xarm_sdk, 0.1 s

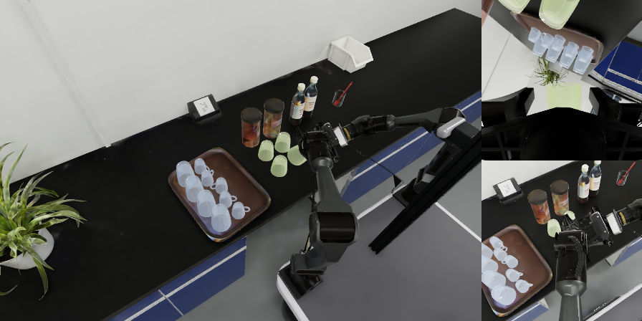R 318 21 205, 27 90 -33, -90 12 -42, 84. L 297 78 252, 41 -38 -83, 89 -4 46, 58. Camera -121 618 1002, 53 -33 -78, -53 -85 0
right.set_servo_cartesian([318.3, 21.2, 204.5, -128.2, 57.6, -50.3])
right.set_gripper_position(841)
left.set_servo_cartesian([297.1, 77.9, 251.8, 151.0, 18.8, 77.2])
left.set_gripper_position(580)

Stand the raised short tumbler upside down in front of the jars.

right.set_servo_cartesian([318.3, 21.2, 204.5, -128.1, 57.7, -50.1])
right.set_gripper_position(850)
left.set_servo_cartesian([302.9, 69.8, 244.8, 151.4, 19.2, 77.2])
left.set_gripper_position(175)
